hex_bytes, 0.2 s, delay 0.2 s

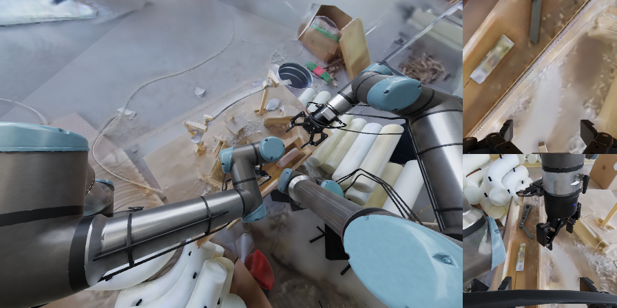R 323 505 236, -49 78 -38, -61 0 79, 88. L 157 652 180, 1 99 16, -98 -2 18, 88. Camera 765, 8 95 31, 100 -9 0

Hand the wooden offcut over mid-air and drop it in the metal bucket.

8017FD8038008008000166F87D888F7F97DF755012
